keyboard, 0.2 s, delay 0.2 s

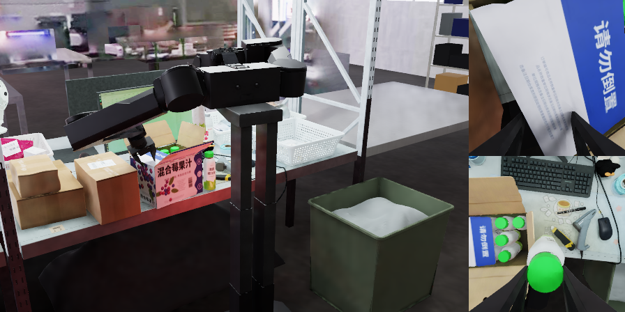R -161 454 2021, -20 95 26, 75 -2 66, 37. L -358 685 1809, 22 92 32, 86 -34 39, 50. Base. Camera 876, 0 34 94, 100 0 0

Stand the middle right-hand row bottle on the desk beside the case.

R> d2 f10 w4 k1 q2 j1 x11 L> x1
